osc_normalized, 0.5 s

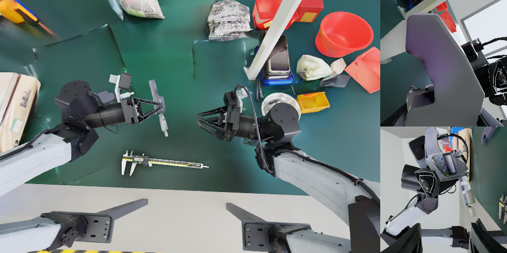R 310 -66 190, 16 99 -2, -3 -2 -100, 43. L 352 64 180, 32 -92 -20, -40 -33 85, 52. Camera 147 -50 624, 31 3 -95, 4 -100 -2

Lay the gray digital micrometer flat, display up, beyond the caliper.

[-0.009, 0.083, -0.006, 0.023, -0.017, 0.105, 0.11, 0.034, -0.167, 0.061, -0.134, 0.121, -0.168, 0.76]
